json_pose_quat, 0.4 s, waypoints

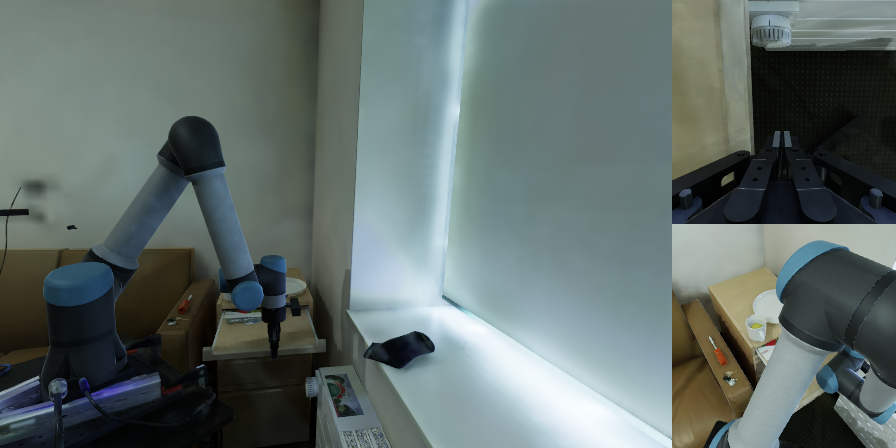R 450 -107 -10, -1 -1 -100, -65 -76 1, 1. Camera -222 -850 523, 79 60 -13, 61 -79 2
{"arm": {"position": [0.450, -0.107, -0.010], "rotation": [0.005, 0.938, -0.346, -0.001], "gripper": 0.001}}

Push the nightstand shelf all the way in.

{"arm": {"position": [0.476, -0.077, -0.010], "rotation": [0.005, 0.938, -0.347, -0.002], "gripper": 0.000}}
